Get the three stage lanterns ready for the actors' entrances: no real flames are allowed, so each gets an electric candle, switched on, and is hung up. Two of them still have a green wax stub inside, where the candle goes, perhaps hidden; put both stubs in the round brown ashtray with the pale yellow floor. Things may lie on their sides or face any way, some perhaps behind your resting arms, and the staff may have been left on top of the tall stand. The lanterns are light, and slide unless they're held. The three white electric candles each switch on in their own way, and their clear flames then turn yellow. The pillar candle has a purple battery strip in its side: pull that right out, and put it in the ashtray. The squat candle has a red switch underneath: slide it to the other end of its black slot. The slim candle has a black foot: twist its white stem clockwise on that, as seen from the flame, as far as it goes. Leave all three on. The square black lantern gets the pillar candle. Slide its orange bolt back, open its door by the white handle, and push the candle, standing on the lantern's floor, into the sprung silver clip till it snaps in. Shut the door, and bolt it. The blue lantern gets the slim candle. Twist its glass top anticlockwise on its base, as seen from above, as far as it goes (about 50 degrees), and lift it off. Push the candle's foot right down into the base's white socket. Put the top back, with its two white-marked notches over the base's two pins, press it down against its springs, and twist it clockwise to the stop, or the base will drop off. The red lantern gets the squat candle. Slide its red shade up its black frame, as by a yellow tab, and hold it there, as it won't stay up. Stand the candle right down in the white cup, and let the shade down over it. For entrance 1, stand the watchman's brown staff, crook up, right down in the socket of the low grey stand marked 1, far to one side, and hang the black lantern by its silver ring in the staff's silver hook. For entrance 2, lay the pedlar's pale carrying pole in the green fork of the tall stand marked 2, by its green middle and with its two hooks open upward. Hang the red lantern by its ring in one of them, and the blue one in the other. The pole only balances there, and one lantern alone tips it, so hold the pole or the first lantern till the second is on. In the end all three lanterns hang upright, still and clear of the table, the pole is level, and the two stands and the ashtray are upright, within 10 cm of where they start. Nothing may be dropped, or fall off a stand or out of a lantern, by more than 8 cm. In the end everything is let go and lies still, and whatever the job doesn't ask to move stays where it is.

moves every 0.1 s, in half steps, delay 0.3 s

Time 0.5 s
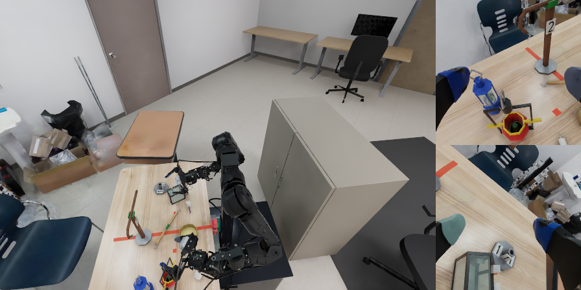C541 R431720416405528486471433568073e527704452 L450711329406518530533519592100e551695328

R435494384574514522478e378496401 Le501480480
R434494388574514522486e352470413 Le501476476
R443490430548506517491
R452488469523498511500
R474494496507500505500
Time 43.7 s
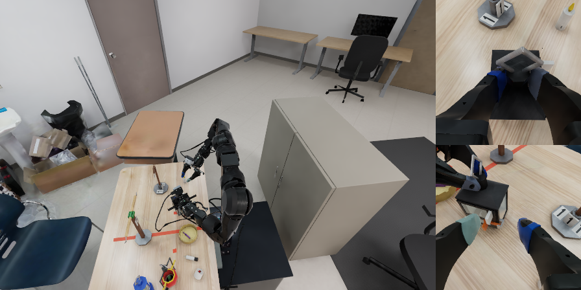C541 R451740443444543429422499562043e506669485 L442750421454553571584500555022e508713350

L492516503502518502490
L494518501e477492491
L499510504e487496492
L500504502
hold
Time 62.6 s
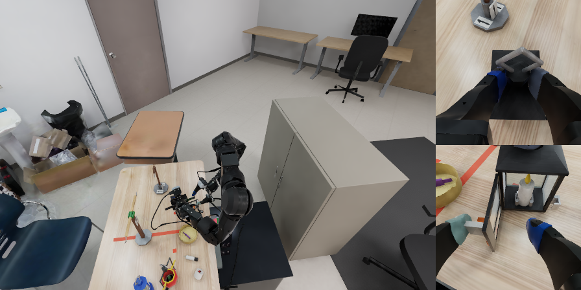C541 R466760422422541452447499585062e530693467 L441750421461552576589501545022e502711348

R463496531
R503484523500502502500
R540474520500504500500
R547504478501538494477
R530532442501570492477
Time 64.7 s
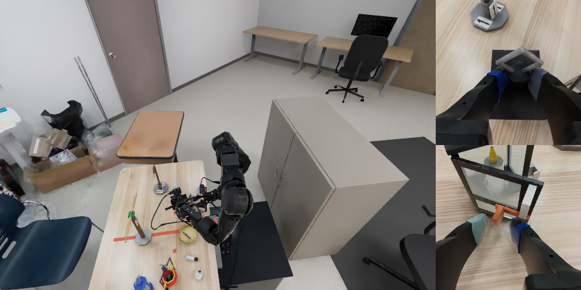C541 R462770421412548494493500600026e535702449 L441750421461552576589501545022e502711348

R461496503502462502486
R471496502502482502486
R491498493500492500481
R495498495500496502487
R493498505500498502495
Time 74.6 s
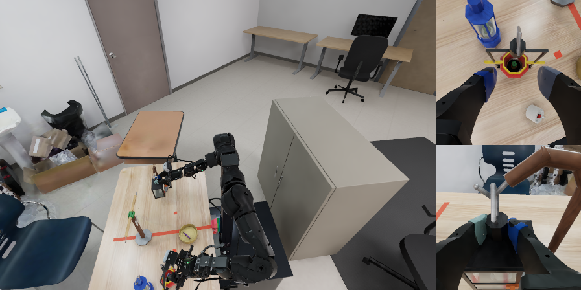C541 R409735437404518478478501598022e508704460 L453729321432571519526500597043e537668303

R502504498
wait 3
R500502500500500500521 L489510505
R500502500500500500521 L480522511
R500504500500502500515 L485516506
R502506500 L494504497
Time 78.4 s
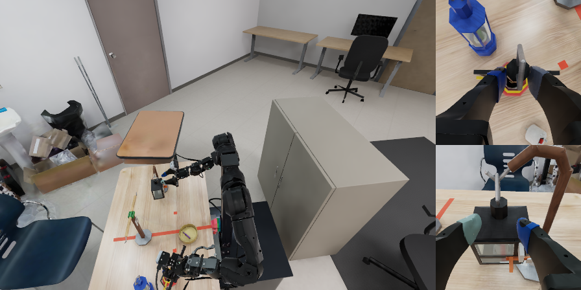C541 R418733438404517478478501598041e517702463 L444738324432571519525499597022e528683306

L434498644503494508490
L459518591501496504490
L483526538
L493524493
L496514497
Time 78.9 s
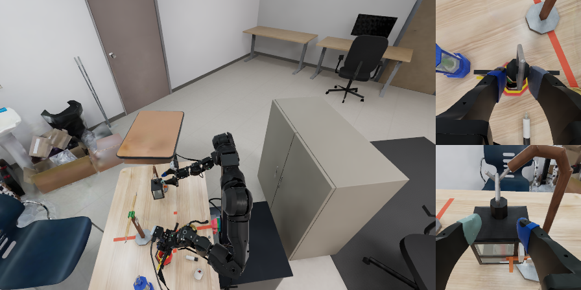C541 R418733438404517478478501598041e517702463 L434735350432571517523499597022e518696314

L497502506502500502523
L497498504502500502523
L498498502502500502516
hold
hold
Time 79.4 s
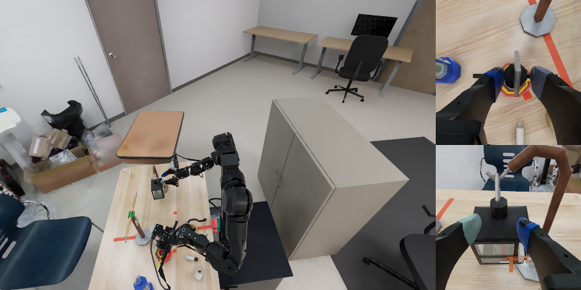C541 R418733438404517478478501598041e517702463 L432739351431571515522500598028e515699317

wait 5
L527478494498498500500
L552456489
L580492475489478490500
L595540469482458483500
L614574475483450477508
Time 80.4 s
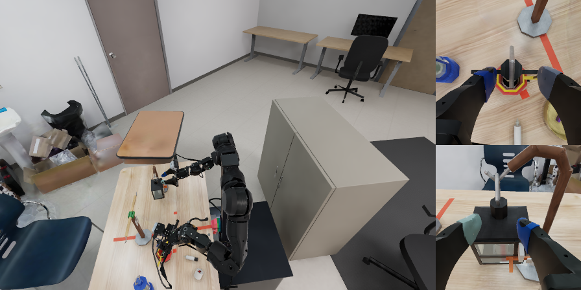C541 R418733438404517478478501598041e517702463 L435736351430570516522500598043e518699317

L616578475481448477508e595552590
L621582472483446474508
L624586466483442474505
L620586462481442473506e580512650
L619586468483442474500
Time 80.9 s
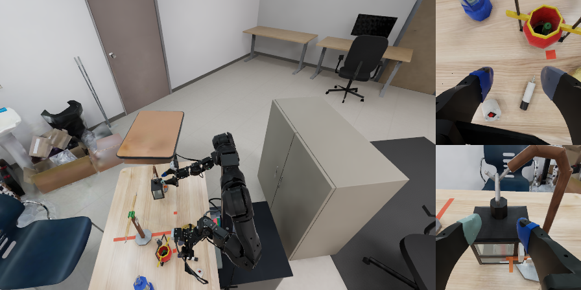C541 R418733438404517478478501598041e517702463 L458746342440577477485517597051e534702325

L571564471488466482500
L527546477495486491500
L498518482e495504525
L497504492e498500526
hold
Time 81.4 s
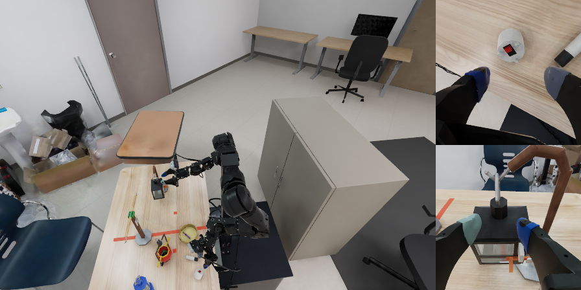C541 R418733438404517478478501598041e517702463 L482764336470581450454534582057e549705354

hold
hold
hold
L494518487
L489538476500502498500
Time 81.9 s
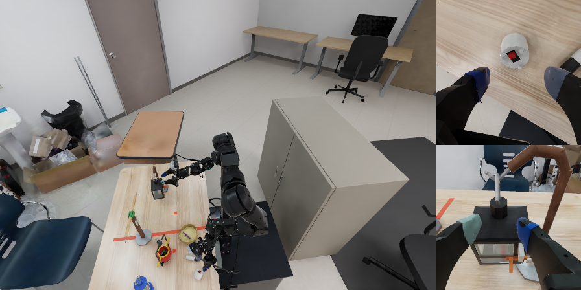C541 R418733438404517478478501598041e517702463 L481765333470580448452535581057e547706357

L484542470
L484538468e471514504
L488522482498500498466e480510513
L496508497500498498466
L495500503502500500479
L498500502500500500488
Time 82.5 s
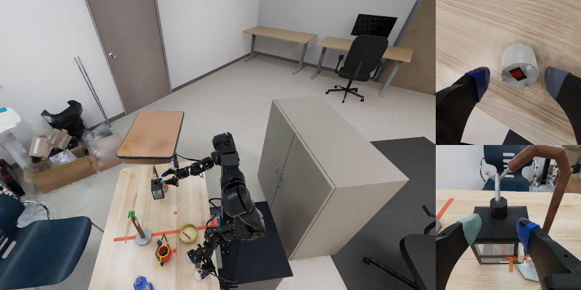C541 R418733438404517478478501598041e517702463 L479773327470579447454537581051e544708356

L498500502500500500488
L498500502502500500488
R519500482490496483500 L497482504
R537502467480494467500 L497462508504502503490
R556496445470490456500 L476448541520518519490
R565498434461490444500 L465446578538534531490
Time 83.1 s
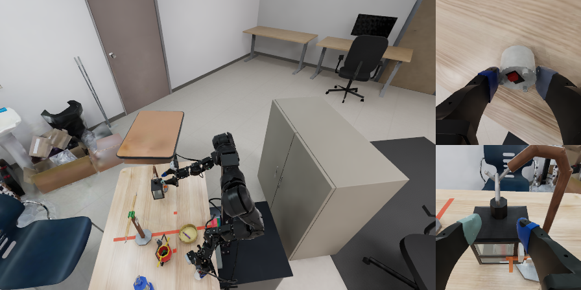C541 R418733438404517478478501598041e517702463 L479774327471580447454537581037e543709357

R567498426459488442506 L460446587545542540490
R561498425459488442506 L460448583545542542490
R555502425459486442506 L463456578545540540490
R549502424461486442500 L464460572545538542490e511486451
R543504419461486442500 L464466570542538544490e497496451
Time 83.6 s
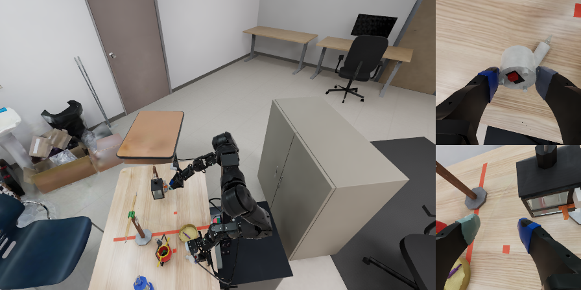C541 R434736424424552460482543589045e522698466 L471762344444581481470501595037e551704353

R542506413459486442500e472542452 L468476572543540542490
R540514411460486440506e470548435 L463480578545538542490
R536516410458486440506 L457478577544536544490
R534514416463484447506 L460484571541532538490
R537516418467484449500 L463488562536528533490
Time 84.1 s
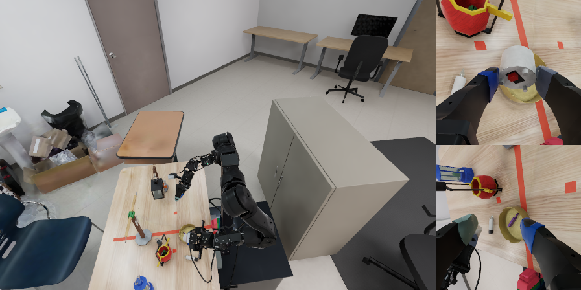C541 R448738404465564432506575566050e517702462 L462752364420549535513458590037e551702344

R521510448482490471500e483520449 L477496533520514519490
R505504480495496491500e498512467 L490502511505504505490e480504487
R494496497 Le496498485
R496498501
L497498495
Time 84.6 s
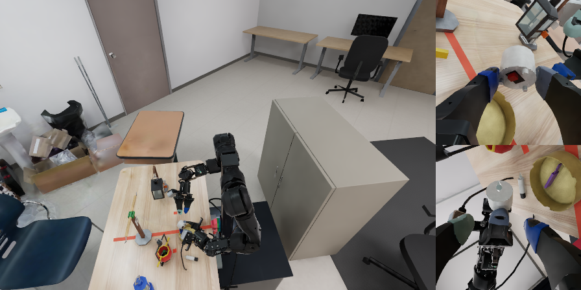C541 R456742387496552415531582549057e510709451 L453749378422514562545444569037e538709342

L497498495
hold
hold
hold
hold
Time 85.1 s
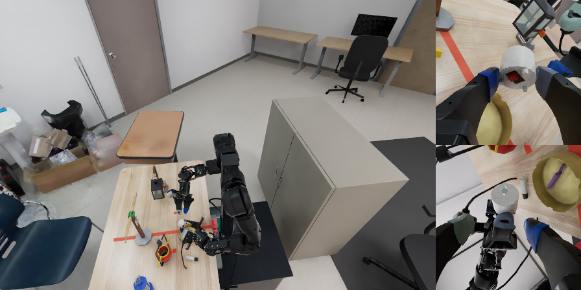C541 R456741387496551414531582547057e510710449 L454749379423514562546443568037e537709341

hold
R498512486508502501500
R496526473516504500500
R498528455510502501500
R499528449e500514443
R500526458e501512446
R499516464
R496508483498502500466
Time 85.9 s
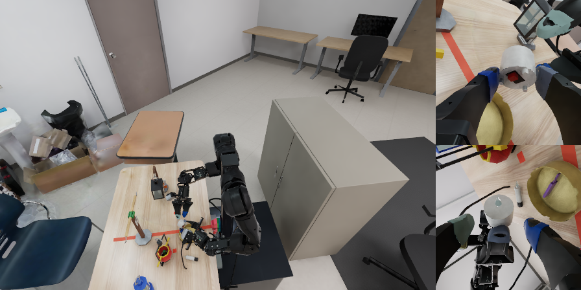C541 R454746382494558419531578554057e509711445 L454749379423513562545443569037e537709341

R499504496500500500466
R500500498500500500478
R500500498500500500487
R502500498500500500487
R502500498500500500487
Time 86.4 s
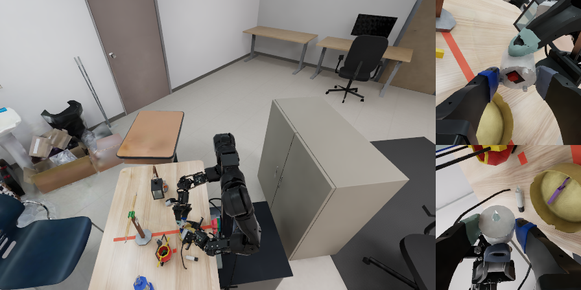C541 R454749377494557418532579553037e509712438 L454749379423514562545443569037e537709341

L500500500500500500515
L500500500500500500515
L502500500500500500511
Le492494473
L511500493e497488461
L522500489
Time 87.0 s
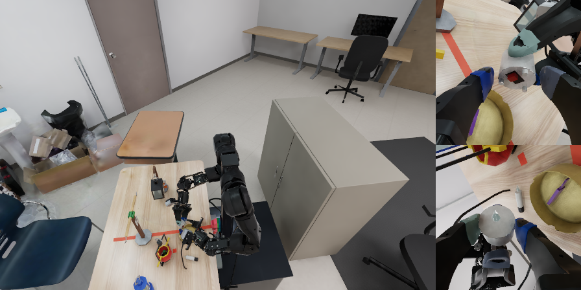C541 R454749377494557418532579553037e509712438 L454748379423513562545443569049e537709340

L529496482497500504500
L535496479495498505500
L530500484472498526496e512484473
L522500489453498548500e502492484
L518504498444500557492
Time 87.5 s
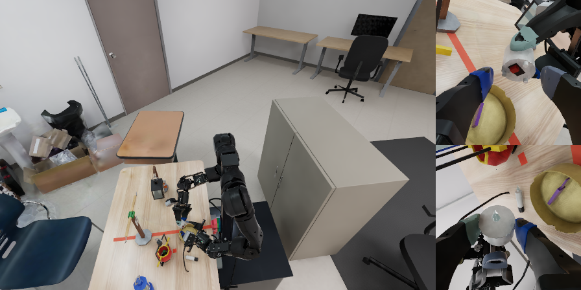C541 R454749377494557418532579553037e509712438 L457748376422513561546445570050e538707335

L513508496441496561494
L510506501441496563492
L508504501443498561495
L497502506467498536500
L484502512488500513500
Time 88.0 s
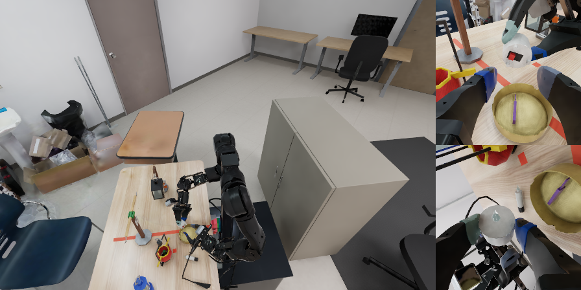C541 R454749377494557418532579553037e509712438 L461748373418504557557499582042e539706334

L488498511
L495498503
hold
hold
hold
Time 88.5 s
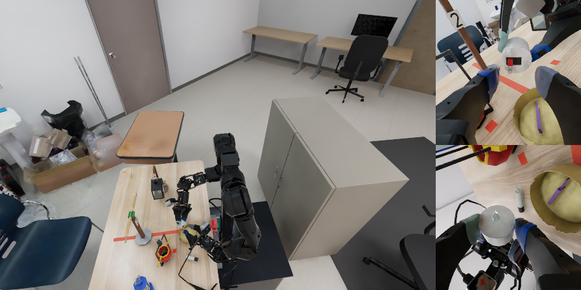C541 R454749377494557418532579553037e509712438 L460748374417495556551536578038e536708337

hold
hold
hold
hold
hold
L495502505
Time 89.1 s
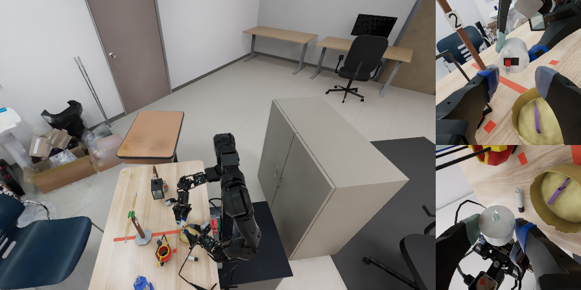C541 R454749377494557418532579553037e509712438 L460748375418495556551536578038e535708337

L491504509504502501500
L487504508
L486500512
L495500509500502500474
L501502508500502498474
L503504505500500498485
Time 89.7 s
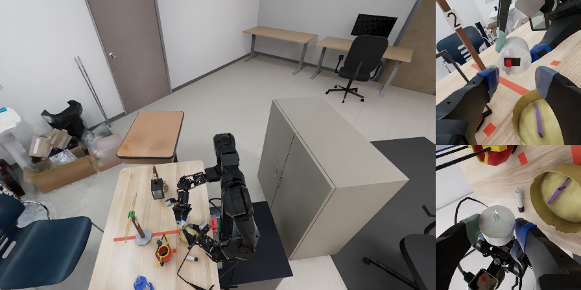C541 R454749377494557418532579553037e509712438 L458749375418494557551536578038e534709337

L504502503500500498493
L502502502500500500493
L500502502500498500493
hold
hold
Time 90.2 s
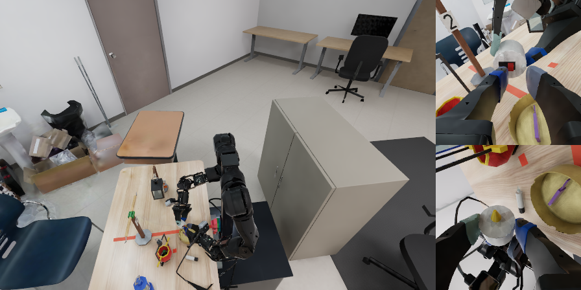C541 R454749377493557418532579553037e509712438 L458749377419495558552536577019e533710338

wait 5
L500500500500500500514
L500502498500500500514
L500500498500502500510
L502500500
L514500490
